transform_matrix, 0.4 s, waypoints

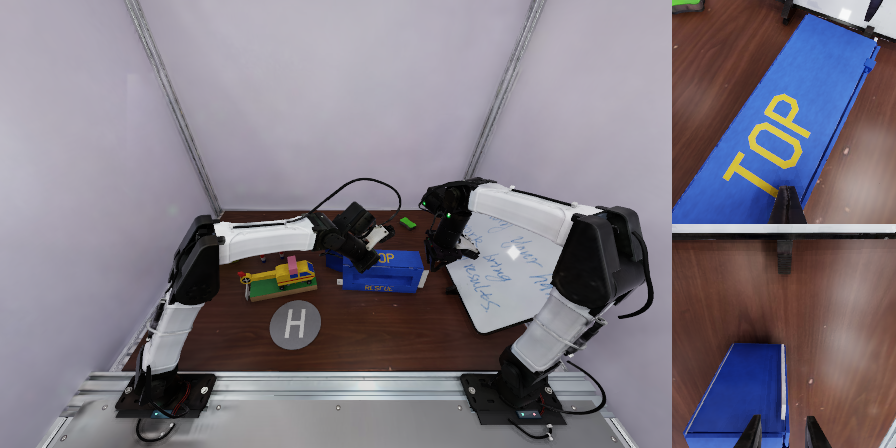R 276 -279 139, -2 9 -100, -100 0 2, 29. L 291 -107 138, 29 -59 -75, -90 -44 -1, 0. Camera -171 0 651, 78 1 -63, 0 -100 -1
right matrix: -0.005 -1.000 -0.021 0.276 -0.996 0.003 0.086 -0.279 -0.086 0.021 -0.996 0.139; gripper: 0.029
left matrix: 0.325 -0.899 0.293 0.291 -0.682 -0.437 -0.587 -0.107 0.656 -0.009 -0.755 0.138; gripper: 0.000

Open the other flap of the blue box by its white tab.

right matrix: -0.058 -0.998 -0.002 0.275 -0.994 0.058 0.096 -0.276 -0.095 0.008 -0.995 0.108; gripper: 0.028
left matrix: 0.333 -0.866 0.374 0.296 -0.584 -0.501 -0.639 -0.083 0.740 -0.005 -0.673 0.141
